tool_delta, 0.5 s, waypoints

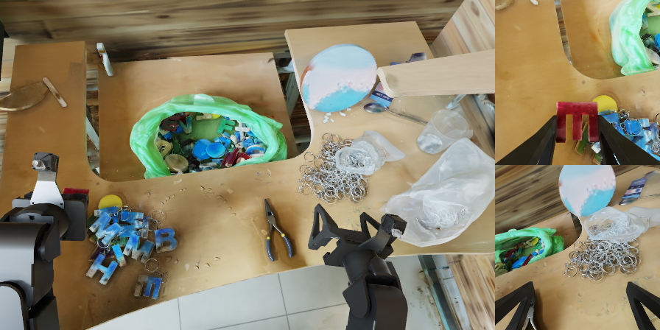R 235 601 196, -9 36 93, 95 30 -3, 99. L -249 610 210, -2 77 64, 100 2 0, 41. Camera 750, 9 90 43, 100 -10 0

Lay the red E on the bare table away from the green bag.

L444416494520493471493
